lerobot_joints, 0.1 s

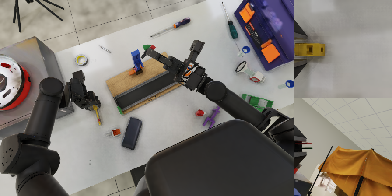R joints 9 -29 21 -110 -88 8 27, 418 -65 312, 66 68 32, 49 -8 -87, 18. L joints -47 37 -61 -59 119 72 55, 370 261 27, -20 0 -98, -5 -100 1, 34. Camera 158 49 893, 18 -7 -98, -36 -93 0
{"right_j1.pos": 8.6, "right_j2.pos": -29.0, "right_j3.pos": 21.2, "right_j4.pos": -110.3, "right_j5.pos": -88.1, "right_j6.pos": 7.6, "right_j7.pos": 27.1, "right_grip.pos": 17, "left_j1.pos": -46.8, "left_j2.pos": 37.1, "left_j3.pos": -61.3, "left_j4.pos": -59.5, "left_j5.pos": 118.5, "left_j6.pos": 71.8, "left_j7.pos": 55.2, "left_grip.pos": 32}

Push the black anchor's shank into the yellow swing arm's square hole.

{"right_j1.pos": 8.6, "right_j2.pos": -29.0, "right_j3.pos": 21.2, "right_j4.pos": -110.3, "right_j5.pos": -88.1, "right_j6.pos": 7.6, "right_j7.pos": 27.1, "right_grip.pos": 0, "left_j1.pos": -46.8, "left_j2.pos": 37.1, "left_j3.pos": -61.3, "left_j4.pos": -59.5, "left_j5.pos": 118.5, "left_j6.pos": 71.8, "left_j7.pos": 55.2, "left_grip.pos": 36}
